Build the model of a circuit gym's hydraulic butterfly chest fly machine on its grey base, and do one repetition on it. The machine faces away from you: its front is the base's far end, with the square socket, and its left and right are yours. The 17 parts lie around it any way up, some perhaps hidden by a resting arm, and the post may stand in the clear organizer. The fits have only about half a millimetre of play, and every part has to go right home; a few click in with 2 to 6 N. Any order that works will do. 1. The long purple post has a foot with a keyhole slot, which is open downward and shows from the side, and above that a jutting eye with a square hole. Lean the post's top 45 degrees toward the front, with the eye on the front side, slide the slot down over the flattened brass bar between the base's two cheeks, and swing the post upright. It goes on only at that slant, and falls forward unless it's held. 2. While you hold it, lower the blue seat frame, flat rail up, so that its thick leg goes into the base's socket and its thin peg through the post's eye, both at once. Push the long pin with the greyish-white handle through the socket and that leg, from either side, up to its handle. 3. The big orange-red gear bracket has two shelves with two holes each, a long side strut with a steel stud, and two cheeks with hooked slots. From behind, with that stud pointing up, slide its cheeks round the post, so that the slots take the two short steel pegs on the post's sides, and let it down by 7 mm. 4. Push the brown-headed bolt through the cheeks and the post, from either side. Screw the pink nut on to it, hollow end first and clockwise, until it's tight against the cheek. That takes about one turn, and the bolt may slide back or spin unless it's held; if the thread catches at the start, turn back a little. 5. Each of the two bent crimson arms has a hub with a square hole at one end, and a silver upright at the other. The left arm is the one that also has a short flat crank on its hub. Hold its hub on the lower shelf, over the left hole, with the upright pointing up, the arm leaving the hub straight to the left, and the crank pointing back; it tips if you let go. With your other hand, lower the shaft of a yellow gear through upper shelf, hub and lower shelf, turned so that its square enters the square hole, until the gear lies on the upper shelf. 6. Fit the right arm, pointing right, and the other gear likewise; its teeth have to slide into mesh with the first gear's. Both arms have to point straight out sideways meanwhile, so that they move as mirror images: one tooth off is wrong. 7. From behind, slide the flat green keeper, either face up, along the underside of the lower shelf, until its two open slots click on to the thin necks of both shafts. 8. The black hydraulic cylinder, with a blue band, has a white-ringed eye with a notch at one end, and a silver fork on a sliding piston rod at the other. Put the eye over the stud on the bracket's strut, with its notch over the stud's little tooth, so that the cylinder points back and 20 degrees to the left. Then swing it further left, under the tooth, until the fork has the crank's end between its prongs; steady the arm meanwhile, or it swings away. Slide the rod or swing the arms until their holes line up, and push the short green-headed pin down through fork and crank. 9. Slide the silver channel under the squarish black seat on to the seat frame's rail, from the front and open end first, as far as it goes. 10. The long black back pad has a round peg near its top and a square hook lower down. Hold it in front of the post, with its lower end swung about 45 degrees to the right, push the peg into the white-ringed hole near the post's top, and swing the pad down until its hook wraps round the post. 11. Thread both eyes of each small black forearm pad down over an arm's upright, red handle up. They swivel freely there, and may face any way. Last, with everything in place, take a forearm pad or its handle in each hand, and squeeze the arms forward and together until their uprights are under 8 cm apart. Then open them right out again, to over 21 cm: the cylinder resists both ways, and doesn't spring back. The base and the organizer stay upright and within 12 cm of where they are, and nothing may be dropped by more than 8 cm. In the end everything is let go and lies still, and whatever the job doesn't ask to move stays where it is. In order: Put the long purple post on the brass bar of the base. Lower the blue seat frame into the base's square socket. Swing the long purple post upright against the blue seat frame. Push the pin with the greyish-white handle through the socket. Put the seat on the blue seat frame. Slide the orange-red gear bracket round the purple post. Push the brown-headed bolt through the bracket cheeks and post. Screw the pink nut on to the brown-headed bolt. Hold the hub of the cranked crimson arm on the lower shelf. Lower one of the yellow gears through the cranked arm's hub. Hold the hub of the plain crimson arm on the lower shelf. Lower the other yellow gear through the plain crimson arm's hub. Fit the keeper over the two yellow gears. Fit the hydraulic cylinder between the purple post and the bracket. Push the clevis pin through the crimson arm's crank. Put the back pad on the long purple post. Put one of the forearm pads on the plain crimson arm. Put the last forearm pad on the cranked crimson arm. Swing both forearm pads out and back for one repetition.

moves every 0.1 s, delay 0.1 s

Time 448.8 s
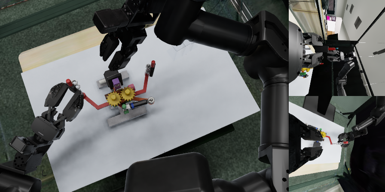C573 R469697335452582468445500583022e573660324 L445701318552474582584500446029e399686193

L500507500
L500507499
L500505499
L501503499
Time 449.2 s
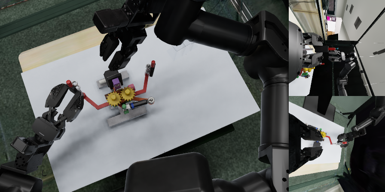C573 R469697335452582468445500583022e573660324 L445703318551473582585500447029e399687194

L501502499
hold
hold
hold
